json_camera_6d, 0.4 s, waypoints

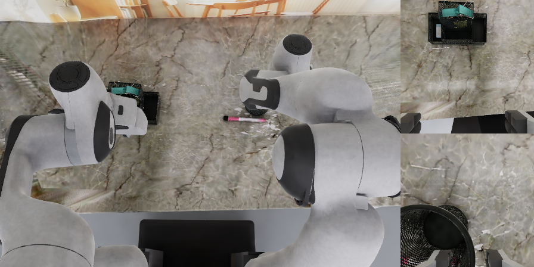R 231 -123 1133, 0 32 95, 100 2 0, 31. L -223 -3 881, -1 34 94, 100 4 -1, 74. Camera 1126, 0 -32 -95
{"right": {"position": [0.231, -0.123, 1.133], "rotation": [0.017, -0.946, 0.324, 1.000, 0.017, -0.002], "gripper": 0.031}, "left": {"position": [-0.223, -0.003, 0.881], "rotation": [0.036, -0.940, 0.339, 0.999, 0.036, -0.007], "gripper": 0.074}}

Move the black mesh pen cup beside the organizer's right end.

{"right": {"position": [0.232, -0.125, 1.136], "rotation": [0.020, -0.946, 0.323, 1.000, 0.019, -0.005], "gripper": 0.032}, "left": {"position": [-0.223, -0.003, 0.881], "rotation": [0.036, -0.940, 0.339, 0.999, 0.036, -0.007], "gripper": 0.078}}
